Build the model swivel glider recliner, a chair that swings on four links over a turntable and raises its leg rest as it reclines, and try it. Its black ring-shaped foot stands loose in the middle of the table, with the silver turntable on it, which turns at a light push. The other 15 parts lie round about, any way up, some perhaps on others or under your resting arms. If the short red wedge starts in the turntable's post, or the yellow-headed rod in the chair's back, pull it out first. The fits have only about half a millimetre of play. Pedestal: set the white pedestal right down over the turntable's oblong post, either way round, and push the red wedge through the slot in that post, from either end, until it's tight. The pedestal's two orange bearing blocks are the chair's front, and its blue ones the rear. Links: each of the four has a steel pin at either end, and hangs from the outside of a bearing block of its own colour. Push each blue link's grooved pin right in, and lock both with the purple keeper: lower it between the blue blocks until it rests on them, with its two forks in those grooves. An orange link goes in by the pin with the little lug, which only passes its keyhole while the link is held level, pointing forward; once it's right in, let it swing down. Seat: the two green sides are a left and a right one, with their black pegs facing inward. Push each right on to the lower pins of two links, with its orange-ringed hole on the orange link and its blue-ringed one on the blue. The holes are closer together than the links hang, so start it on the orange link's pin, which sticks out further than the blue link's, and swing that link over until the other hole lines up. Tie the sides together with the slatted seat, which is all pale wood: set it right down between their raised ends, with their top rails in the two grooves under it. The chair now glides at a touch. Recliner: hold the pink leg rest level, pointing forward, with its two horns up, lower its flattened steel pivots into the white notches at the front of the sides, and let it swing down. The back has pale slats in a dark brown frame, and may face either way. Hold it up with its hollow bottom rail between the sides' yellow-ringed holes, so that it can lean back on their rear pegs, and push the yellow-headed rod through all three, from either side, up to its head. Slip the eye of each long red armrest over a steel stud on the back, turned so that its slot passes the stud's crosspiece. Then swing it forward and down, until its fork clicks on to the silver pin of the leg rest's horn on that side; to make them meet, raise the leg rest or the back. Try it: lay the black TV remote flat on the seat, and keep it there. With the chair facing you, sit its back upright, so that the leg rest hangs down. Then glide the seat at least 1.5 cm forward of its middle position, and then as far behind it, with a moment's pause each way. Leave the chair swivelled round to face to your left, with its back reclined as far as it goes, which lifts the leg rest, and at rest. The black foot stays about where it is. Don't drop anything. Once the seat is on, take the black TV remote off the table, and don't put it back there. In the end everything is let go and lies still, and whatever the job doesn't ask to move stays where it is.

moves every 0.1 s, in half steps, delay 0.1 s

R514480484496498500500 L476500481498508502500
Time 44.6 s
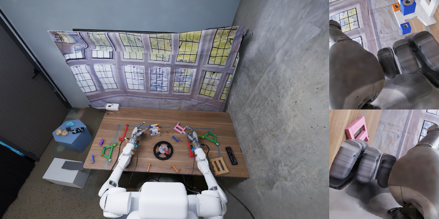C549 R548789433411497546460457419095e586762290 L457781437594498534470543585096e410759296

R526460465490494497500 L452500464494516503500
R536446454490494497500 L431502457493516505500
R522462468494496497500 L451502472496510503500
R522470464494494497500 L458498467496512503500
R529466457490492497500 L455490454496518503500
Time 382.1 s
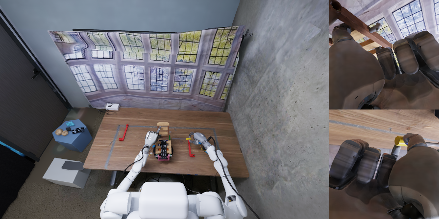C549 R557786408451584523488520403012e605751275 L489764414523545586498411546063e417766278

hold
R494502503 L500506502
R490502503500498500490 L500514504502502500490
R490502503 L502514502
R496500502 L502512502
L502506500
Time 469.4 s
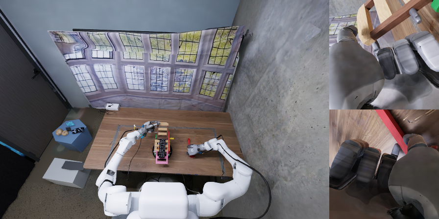C549 R562817392500587549600500501012e615716314 L487763434600501500499570572038e405751310

R497442512
R495472511
R495492505
R496494503
R496494503
R496494503
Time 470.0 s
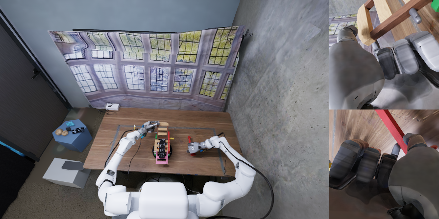C549 R562810394500587550600500501012e617713313 L487763434600501500499570572038e405751310

R498496504
R498498502
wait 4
R486472502497504506490 L482492502
R473446503494506513490 L463484506
R469430506494506515490 L449480508
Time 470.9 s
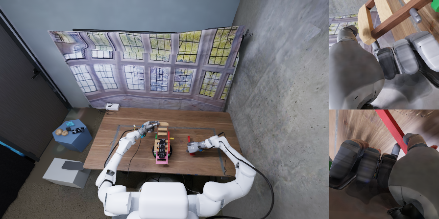C549 R559805394496588548600505498012e617712313 L484761434600500500500570572038e404750310

R485456504497504508490 L465488508
R484456502497504508490 L457482507505498505493
R476446499493506511490 L445470504511496509493
R469432504492508515490 L429460506515494512500
R483458506497504510490 L453478502509496507500
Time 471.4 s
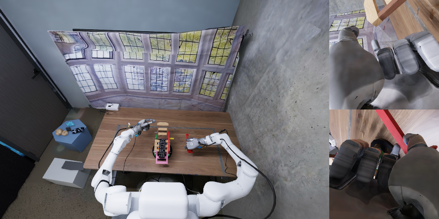C549 R553793394490589544599514493012e618709313 L474756435600504502496566575034e399747309

R483460504497504510490 L456484501511496509500
R474450499492506513490 L450482498516496514500
R467434504492508515490 L436474498520492517500
R481460504497506508490 L460486499513494510500
R479462504497506510490 L462488497513496510500
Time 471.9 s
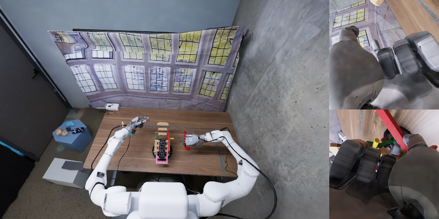C549 R545779394482590540596525487012e618707314 L461750436599513508486555583034e393743304

R470452500492508515490 L454484497516496514500
R460440501490508519490 L442476497520494517500
R477464503495504511490 L464486498511496509500
R475468503494506513490 L466488496513496512500
R462458501492510519490 L461480493518494516500
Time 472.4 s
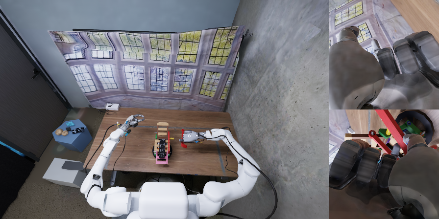C549 R538768395472589535591537479012e618706314 L452746435597521513479542588034e389741299

R458456501490510519490 L454476495520494517500
R458460501490508519490e498516498 L463480492520496517500
R454458501489510523490e498520496 L467482490522496519500
R456462499489508521490 L473484491518496516500
R456464499489510521490 L479486487518496516500
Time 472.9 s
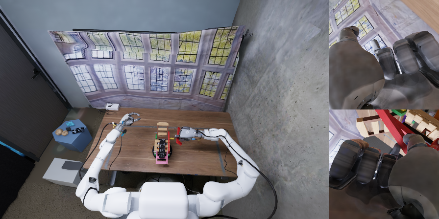C549 R527757395459586530581549469012e618708313 L444740434593531522470523593034e385739295

R450460500489512523490 L482486484522498521500
R456468497490508519490 L486490484518498518500
R456472497488508519490 L492496479518498518500
R448466500487512523490 L499498472519498522500
R454474495490508519490 L501500474516500518500
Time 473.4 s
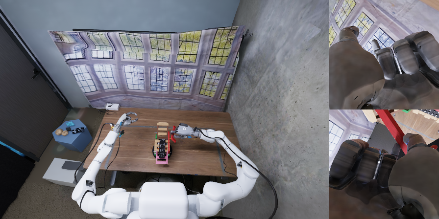C549 R514745396444578527565562455012e618710312 L440736429585542532466499594034e383736289

R455478493489508521490 L505504472516500520500
R448470500487512525490 L508508467519500524500
R454478495490508519490 L510506469516500520500
R451482492487506521490e492532497 L516512468516500520500
R442474497485510526490e488538499 L525514463519500524500
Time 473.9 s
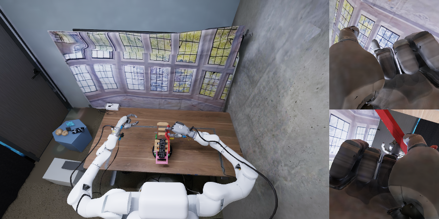C549 R504738396434571525551567446012e617713311 L442736423578549539466481592034e380734284

R454482495490508519490 L522512468514502518500
R450490494489508521490 L530516465514504520500
R440488499487512529490 L539516460519502526500
R426502493484514532490 L556518450523504531500
R425516491482514532490 L558524451522506533500
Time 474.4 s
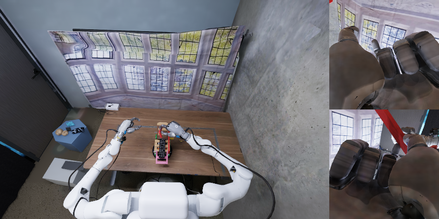C549 R489732397421555527526570434012e613723312 L451738414566558548474457586034e379732279

R427524491480512532490 L560526453523506531500
R430526492482510530490 L560528457521506529500
R452522494487508521490 L542522469512504518500
R480518496493504507490 L536522482509502513500
R498508500 L535524492509502513500
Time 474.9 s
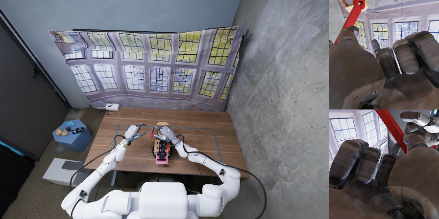C549 R476736396413542528507566425012e605735314 L462743406555562555487440579034e378731277

L539520493509502511500
L530514498507502509500
L523508497505502505500
L514508504
L511508507
